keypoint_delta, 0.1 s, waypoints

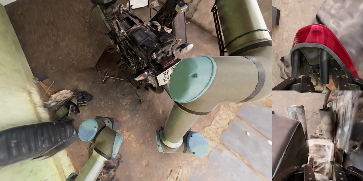R 174 435 612, -5 100 7, -86 0 -51, 32. L -455 1116 -428, -4 84 54, 10 54 -83, 42. Camera 1220, -5 94 33, 100 5 0

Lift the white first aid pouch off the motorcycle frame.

R500494499473500486527500519 L500494496500497504500502496
